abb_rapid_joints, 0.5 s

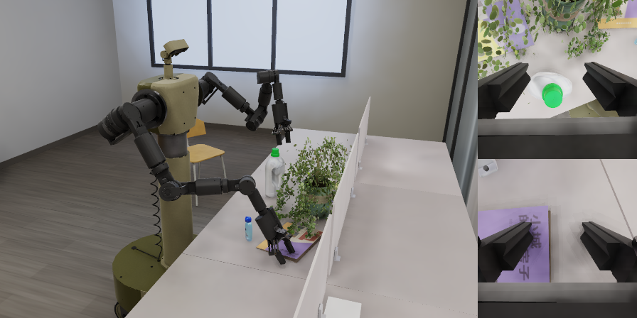R joints -56 83 65 -65 8 66 39, 633 -266 23, 51 -2 -86, -28 -95 -14, 60. L joints -138 -79 121 -115 -47 127 -39, 465 307 303, 20 -18 -96, -33 -94 11, 66. Camera 941 -1679 958, -32 88 -34, 94 34 0
T_ROB_R: MoveAbsJ [-55.7,82.8,65.3,-65.1,7.5,65.9,39.1], vmax, fine, tool0;
T_ROB_R: g_MoveTo 59.8;
T_ROB_L: MoveAbsJ [-138.0,-78.6,121.3,-114.6,-47.0,127.1,-38.8], vmax, fine, tool0;
T_ROB_L: g_MoveTo 65.8;

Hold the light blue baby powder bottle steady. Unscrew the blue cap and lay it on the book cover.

T_ROB_R: MoveAbsJ [-51.5,87.3,62.6,-62.1,0.9,72.6,40.0], vmax, fine, tool0;
T_ROB_R: g_MoveTo 61.8;
T_ROB_L: MoveAbsJ [-128.2,-84.9,137.2,-119.1,-31.8,110.1,-34.3], vmax, fine, tool0;
T_ROB_L: g_MoveTo 65.2;
